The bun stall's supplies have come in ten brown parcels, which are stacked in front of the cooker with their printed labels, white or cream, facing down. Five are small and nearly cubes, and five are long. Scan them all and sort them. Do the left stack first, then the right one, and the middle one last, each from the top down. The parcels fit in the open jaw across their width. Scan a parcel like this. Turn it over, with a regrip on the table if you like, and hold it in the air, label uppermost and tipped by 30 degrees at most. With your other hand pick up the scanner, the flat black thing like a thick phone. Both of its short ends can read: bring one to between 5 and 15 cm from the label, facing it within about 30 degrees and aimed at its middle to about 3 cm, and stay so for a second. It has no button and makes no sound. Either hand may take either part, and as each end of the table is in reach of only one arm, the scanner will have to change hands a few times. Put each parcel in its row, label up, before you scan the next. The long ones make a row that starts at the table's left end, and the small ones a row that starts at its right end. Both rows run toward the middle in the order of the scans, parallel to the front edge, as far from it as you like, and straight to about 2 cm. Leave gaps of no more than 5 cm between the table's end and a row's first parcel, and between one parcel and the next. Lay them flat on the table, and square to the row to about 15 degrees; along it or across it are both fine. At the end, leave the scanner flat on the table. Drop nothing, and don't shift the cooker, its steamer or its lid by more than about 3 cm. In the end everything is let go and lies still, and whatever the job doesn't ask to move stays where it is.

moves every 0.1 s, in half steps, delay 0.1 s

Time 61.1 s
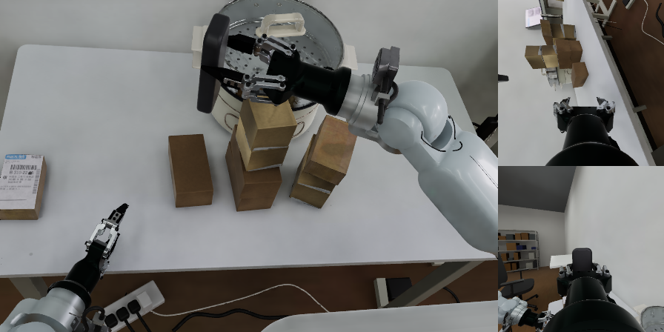C556 R503620376403499525525500597062e641654304 L474712355530527591486596476083e435640214

L588480522506486426500e536554525
L577478525504484427500e538552528
L564476527505482429500e537550531
L553482527504480431500e537548535
L544490526503480434500e536544538
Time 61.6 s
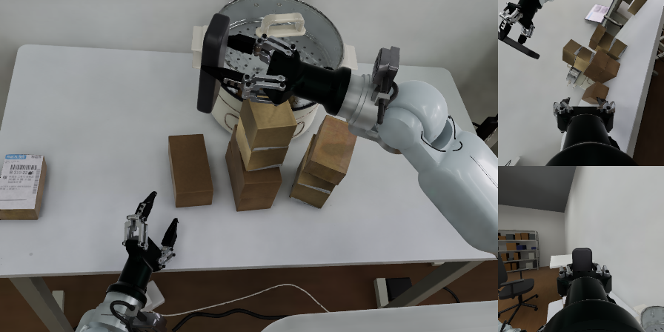C556 R503620376403499525525500597062e641654304 L493705361524502597554583485083e444652220

L536496525503480437500e537542540
L529508524498478441500e537538540
L526516521496478446500e534534539
L526520516496480451500e534532539
L524528513496480455500e532528538
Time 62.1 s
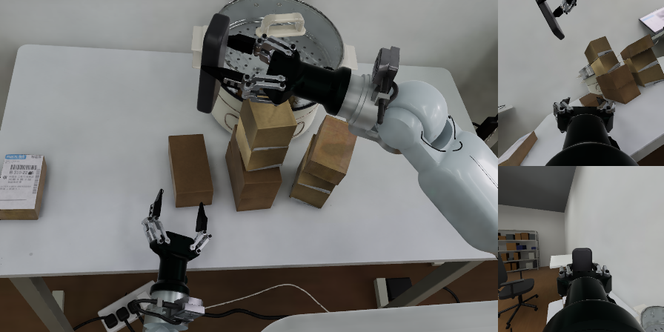C556 R503620376403499525525500597062e641654304 L499706366504495600589546499083e452662229

L522532509493482459500e530524539
L525534506491484464500e526520534
L521532503492484470500e525518533
L523532502492488475500e523516529
L521528501494490478500e518512524
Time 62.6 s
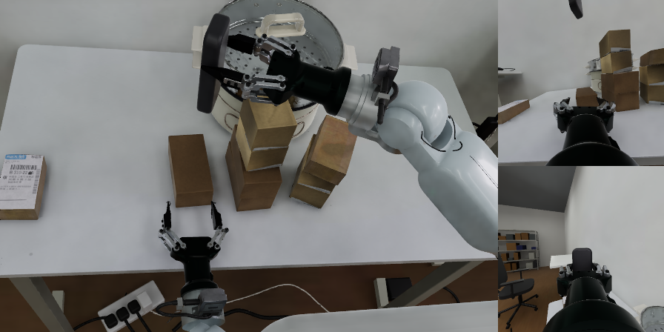C556 R503620376403499525525500597062e641654304 L503715367484505599598510515083e459667238

L515522499495490485500e517510521
L513516500497494488500e512508516
L509510500499498494500e506504508
L503504501e504502505
hold
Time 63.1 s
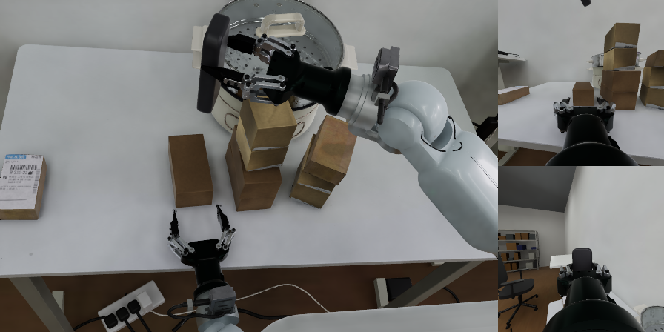C556 R503620376403499525525500597062e641654304 L506720367480510597598500520083e462669242

hold
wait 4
L495502522
L491504545
L491500536
L490502529
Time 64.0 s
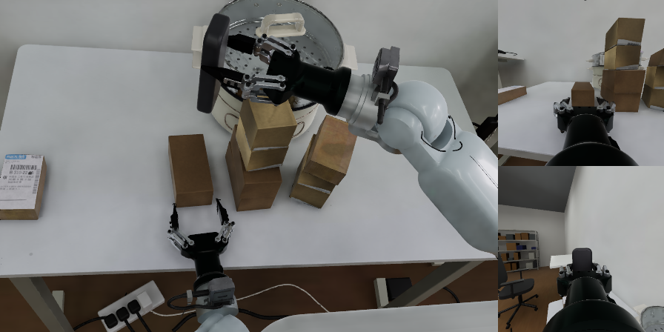C556 R503620376403499525525500597062e641654304 L505720372480510597598500521083e463670245

L492506530
L491502536
L494500521
L496502515
L496504515
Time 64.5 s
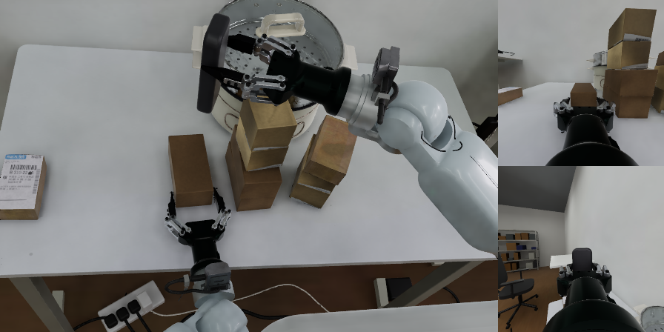C556 R503620376403499525525500597062e641654304 L504721378480510597598500521083e464670249

L495502518
L494500516
L496500515
L497502517
L498502514
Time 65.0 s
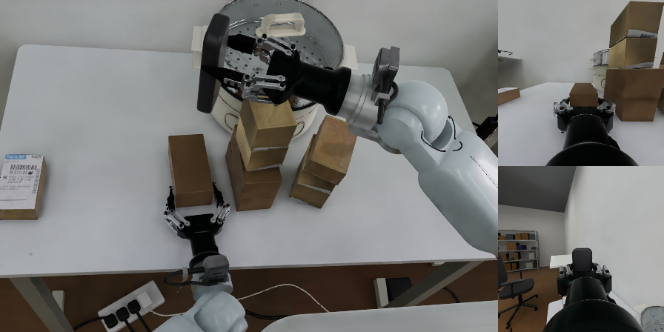C556 R503620376403499525525500597062e641654304 L503721382480510597598500521083e465671251

L497500508
hold
hold
hold
R482504504 L498500501498500501460
R462508509 L498500501500500500460
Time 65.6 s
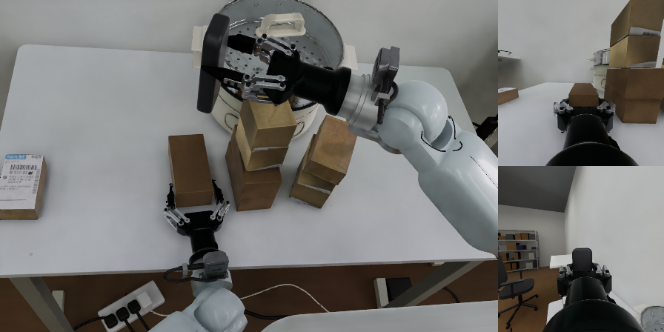C556 R503620377403499525525500597062e640654304 L503721383480510597598500521079e464670252

R449506509 L493470499500500500460
R446502508 L488440499499502503460
R454502507 L470428497503508507460
R461500506 L454438493505512511460
R465500506 L442450490503514516490
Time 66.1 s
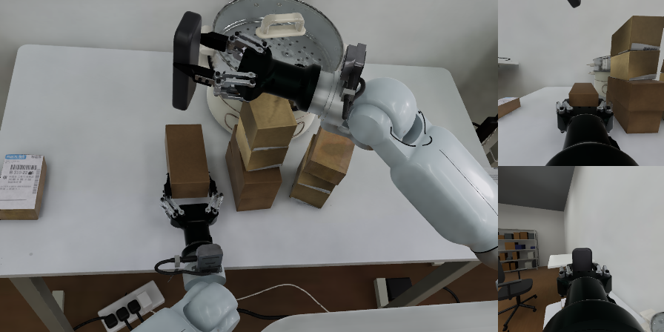C556 R493623379403500525525500597062e633655308 L499712383483509598598504517073e457667250

R475498503 L466464494503510510490
R475500503 L467464496504510509490
R471502505 L461458492503514512490
R467502505 L440450491503514516490
R477498502 L464464495503508510490
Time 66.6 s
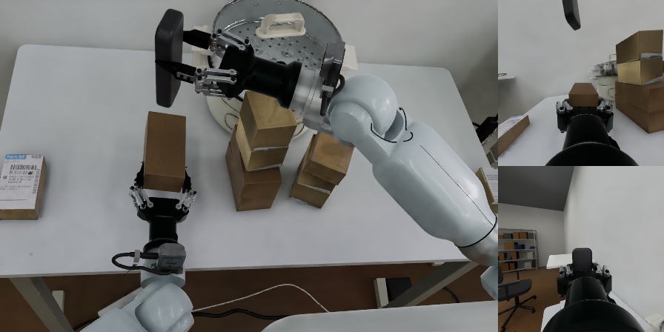C556 R486624381403500525525500597062e627655311 L487702381493506600599515506073e441656246

R475498503 L468464493503508507490
R471500505 L461456492503514510490
R464502504 L438448492503514516490
R475498503 L462462496503508510490
R475500503 L469466495503508510490
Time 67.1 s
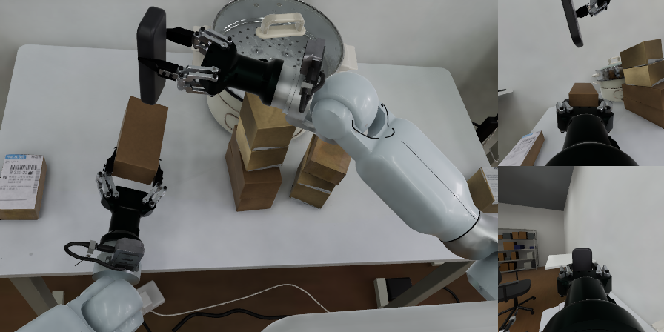C556 R480625382403500525525500597062e622656313 L475693380502503600597525497073e427642244

R471500505 L463460491503514512490
R469502504 L447454492504512513490
R476498501 L462464496503508510490
R477500502 L488482497507506550490
R475500503e491488518 L499494498511504592490
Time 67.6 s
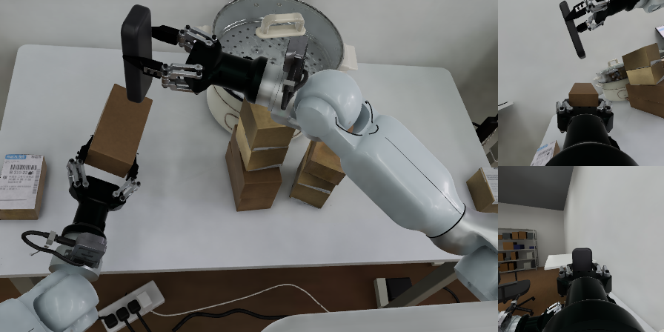C556 R476626384403500525525500597062e618656315 L467685379510502599594534489073e420631242

R470500503e490484520 L498496501512502603490
R472500502 L496496502512500603490
R475500503 L496492502512500594490
R477498502 L502494499511502577490
R481498502 L500494500509502565490
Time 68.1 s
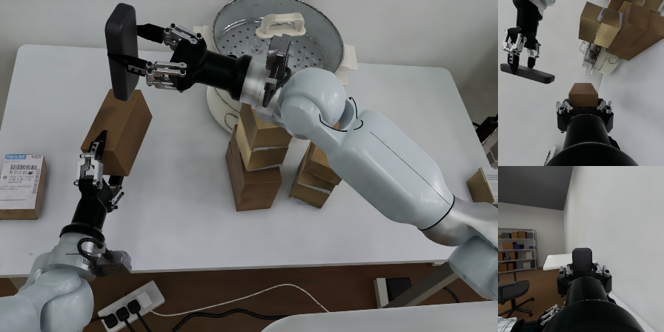C556 R470628385403500525525500597062e615653318 L466685378511502599524597495072e418628245

R483498502e497486517 L500496500508502563490
R482500500e500482518 L498496501508502563490
R483502502 L498496501508500563490
R489500505 L498496501506500544490
R492496502 L503496501508502563490
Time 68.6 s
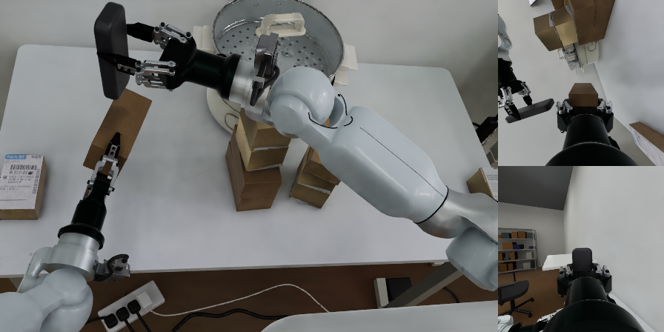C556 R466628386403500525525500597062e614651321 L466685378511502599468595502072e417626247

R495494498 L503494501510502595490
R496496497e511484513 L496492502513500605490
R496496497e512482516 L490492498516498615490e517528456
L486492498518498629490e508512476
L488488499522500638490
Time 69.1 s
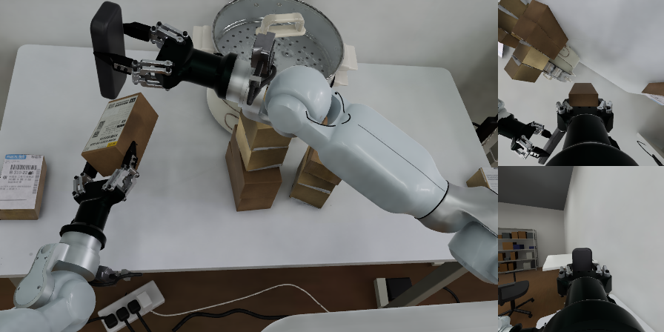C556 R465628386403499525525500597062e614649322 L468686378513504599418557509072e419629242

L492482502519500600490
L492478502515500559490e503504492
L495484503506500517490e504504489
L498496501
L504496498
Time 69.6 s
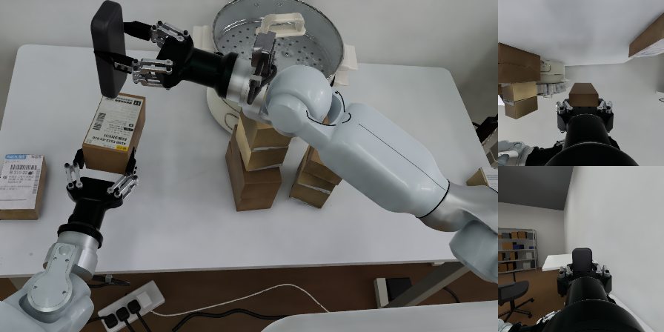C556 R465628386403499525525500597062e614649323 L466685378511502599401500511072e419629241

L506496499
L504496500
L504496500
L504496500
L502496499
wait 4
L482524495496494502490
L463548491494488501490
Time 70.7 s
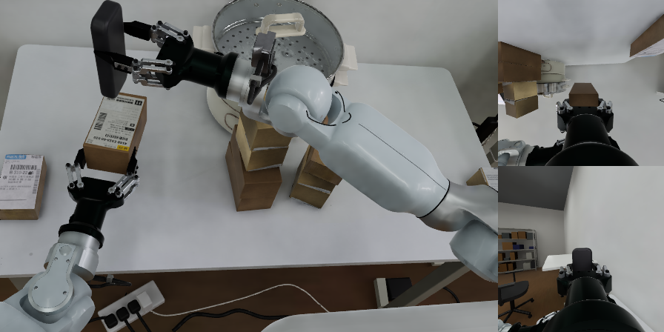C556 R465628386403499525525500597062e614649323 L466684378511502599401500511072e420630240

L454564487491484500490
L454564487491484500490e522532476
L455564486491486500490e524534473
L451562486491486500490
L454564487491486500490
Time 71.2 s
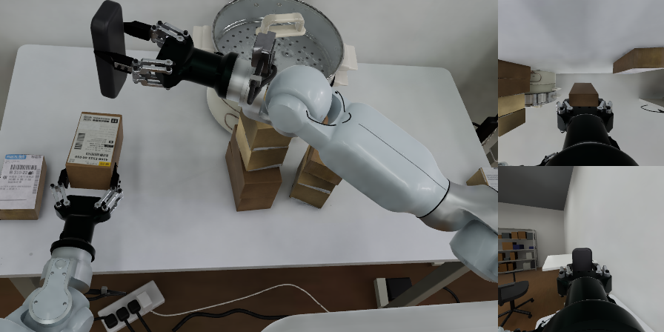C556 R465628386403499525525500597062e614649323 L456698375499509600400501499072e424636237

L457564490492486502490
L466554490494488501490e529536482
L481552494496494500514e534542479
L489550496
L489540496
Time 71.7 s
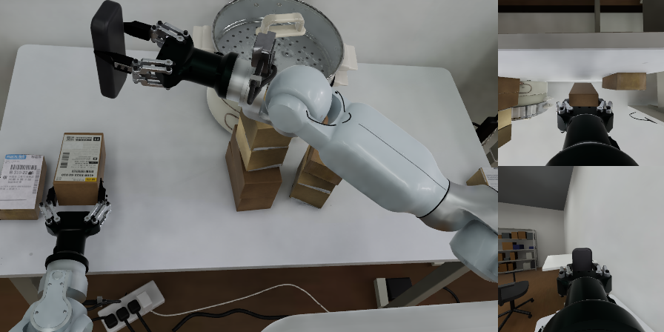C556 R465628386403499525525500597062e614649323 L449712374491513599400501491077e429643234

L495532494498498501493
L500530491498500501491e530528483
L501534488498500501493e534530479
L494530487
L495534485494498501500
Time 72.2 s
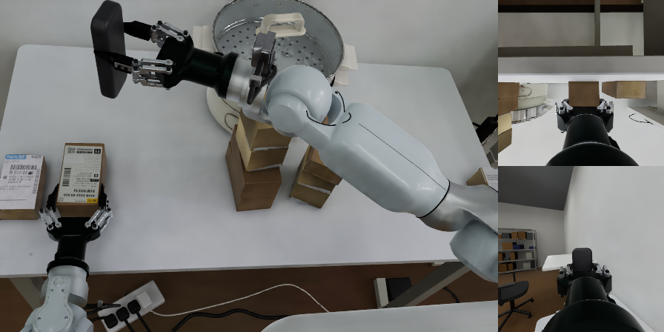C556 R465628386403499525525500597062e614649323 L448716374491511599400501491077e435649232

L497538484494498501500
L496542482494498501507e529522482
L496544482494498501500e533524477
L497546479493498499500
L497546479491498500500
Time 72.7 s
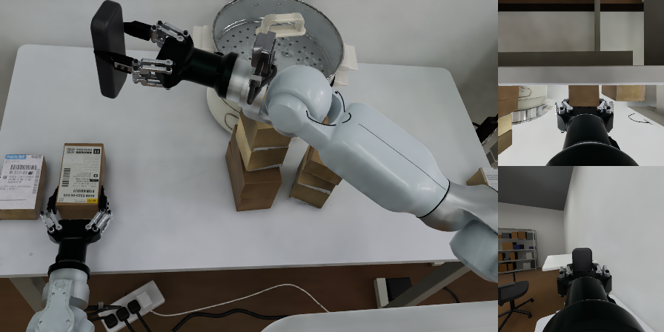C556 R465628386403499525525500597062e614649323 L448717373491510599400501491077e439652230

L497542479491498500500
L498538481491498500500e513508489
L498534483492500502500e512506488
L497532484492500502500
L497530484491498500500
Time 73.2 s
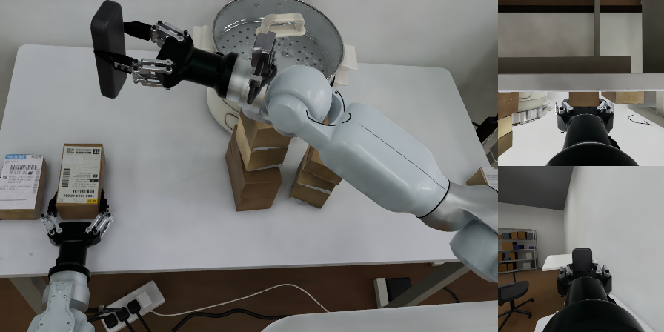C556 R465628386403499525525500597062e614649323 L448719373491510599400500491077e441654229

L497530486493498499500
L497528486494498501500
L498526487494498501500
L498526487494498501500
L498526487
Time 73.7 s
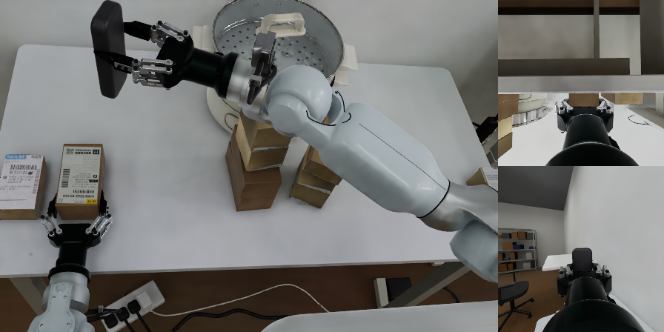C556 R465628386403499525525500597062e615649323 L448720372491511599400500491076e441654229

L498524487
L498524487
R515476499500504500490 L498524487496500500514
R530450499500506500490 L499524489496500500507
R539434499501508502490 L500492469496500500505
R541434502501508502490 L506446457e487466442
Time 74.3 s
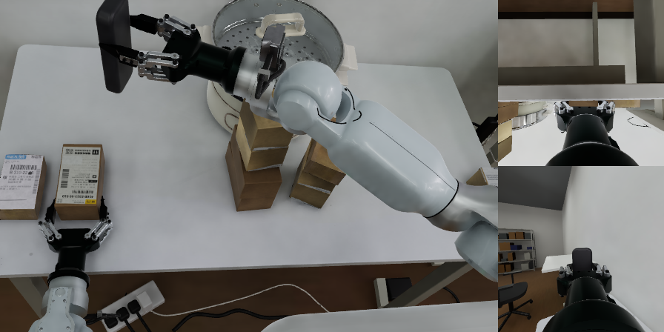C556 R469622386404500528528501596062e617648323 L448722370490514599400500490082e441653227

R524460499 L506426457e486458435
R510484502 L507426463
R503504501 L506426466
R501504502 L506454481
Re508490507 L530464488497504495500e499482471
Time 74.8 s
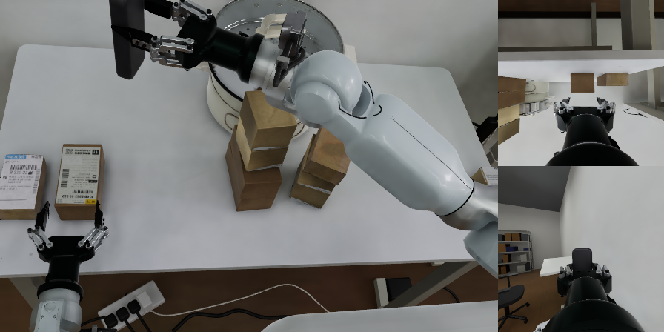C556 R473615386405499530530500595062e620647323 L449707360490514599400500490083e436643216

Re509488509 L547460486493508490500e497476470
L540460492497508490500
L540480500497508493500
L550498507493508490500
L562498510492512488500
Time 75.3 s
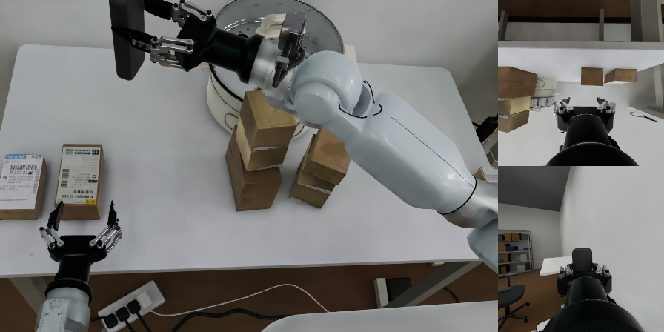C556 R473615386405499530530500595062e621646324 L458702358496520598400506495083e435639212

L562496512494512487500
L562496512494512487500
Re508488507 L563496512492512488500
Re509486509 L562496512492510488500
L562494512494510487500
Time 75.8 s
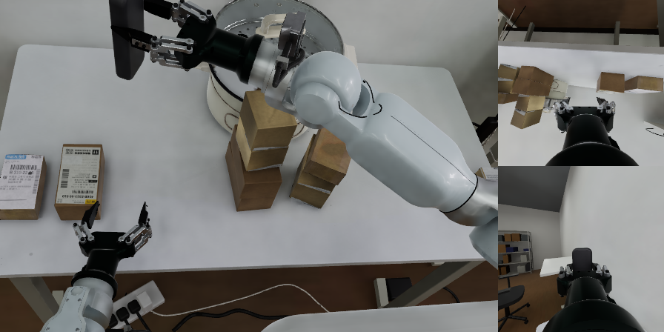C556 R472615386405499530530501595062e621645324 L473704359508529595401517503083e435640214

L561492511494510487500
L559488511493510490500
L559484511494510492500
L560484513494510492500
L557482512492510493500
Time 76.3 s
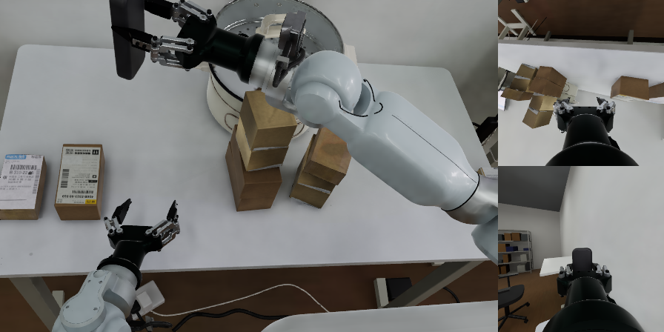C556 R473615386405499530530500595062e622644325 L487703361519535592404526510083e435642218

L554476511493508495500
L554472511494508496500
Re507490505 L556474511494508496500
Re508488507 L558464514493508499500
L564456513491508500500
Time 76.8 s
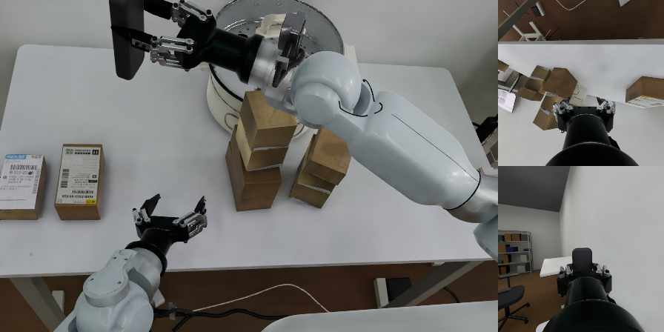C556 R473615386405499530530501595062e622644325 L500700363526543587405530514083e436646222

L569448513491510500500
L566444512492510502500
L561440515494508505500
L561436515494506505500
L541452511496504502500
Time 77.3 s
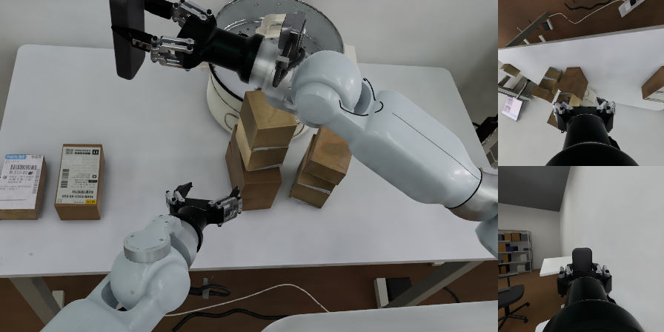C556 R473615386405499530530500595062e623643326 L514691364530552580405528517083e439652231

L544454512499506503500e500512555
L549456510495506507500e502514577
L560442513497508508500
L563444516501508506500
Re505490506 L566450517503508505500e521514585
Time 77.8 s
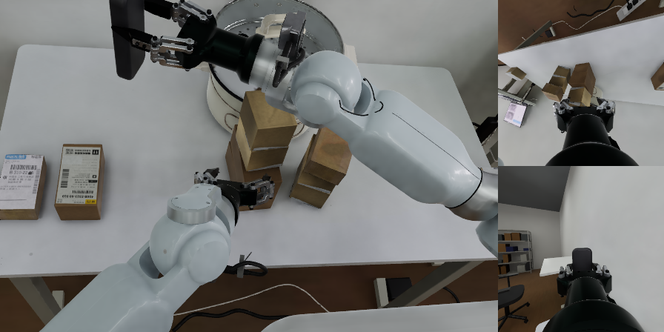C556 R473615386405499530530500595062e623643326 L527680366530559575405523520083e444659247

Re507490505 L553462514504506503500e501496580
L554466516509506505500
L563474516514506506500
L550484511510504502500e500490555
L547494510512504501500e486480553
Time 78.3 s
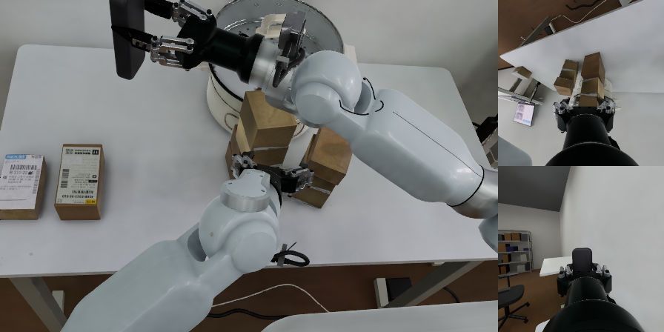C556 R473615386405499530530500595062e623642327 L541672369531556577405518525083e450662262

L553494521523504507500
L570508517530506503500
L569520518533506500500e514504515
L551528513525504501500e511502513
L540522509519504502500
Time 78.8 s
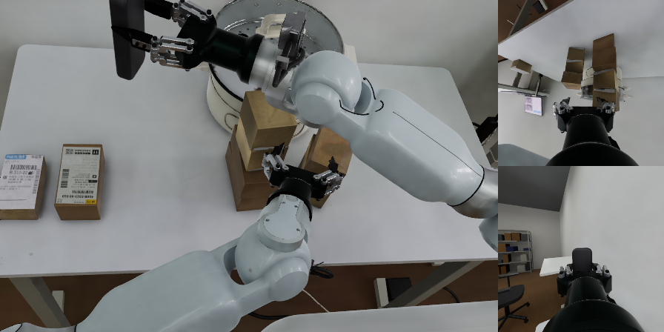C556 R473615386405499530530500595062e623642327 L554671374532538587405510530083e450661269

L534514510520502499500
L532514511520502499500
L520516504509502500500
L515512504507502501500
Re505492506 L519504506511502499500
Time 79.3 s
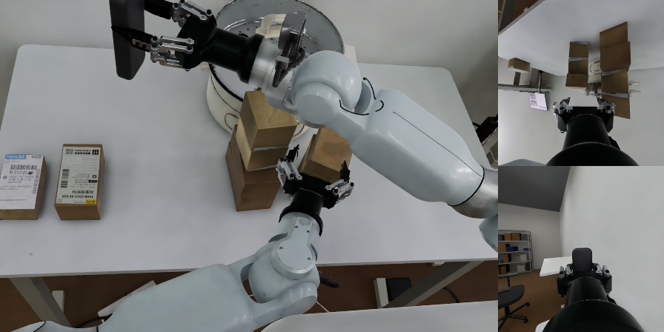C556 R473615386405499530530500595062e624641327 L562675376533523591406504533083e454663271

Re505490506 L515508504506502499500
L513506505506500499500
L514502506509500500500
L515508504507502501500
L513506505509502500500
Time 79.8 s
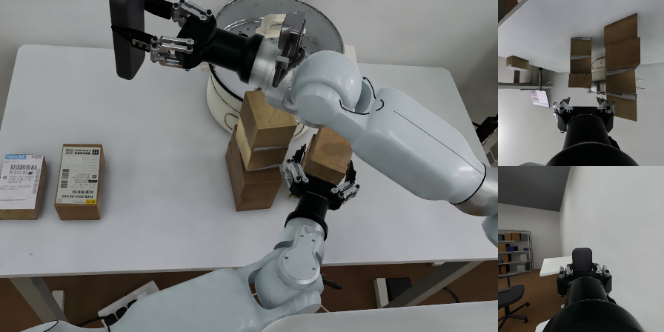C556 R473615386405499530530500595062e624640327 L565676377534516593406502534083e457664272

L514504506509502500500
L516506506509502500500e505494524
L510502506e500492527
L506500504
L502496504
